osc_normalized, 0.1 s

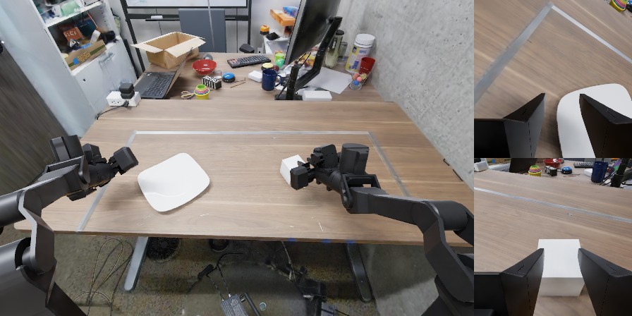R 492 -176 113, 83 38 -40, 41 -91 -1, 33. L 470 410 102, 76 -3 -64, 32 -86 41, 33. Camera 13 23 632, 69 2 -72, 2 -100 -1

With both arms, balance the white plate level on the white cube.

[-0.001, 0.003, -0.007, 0.000, 0.000, 0.000, 0.23, 0.000, 0.000, 0.000, 0.000, 0.000, 0.000, 0.23]
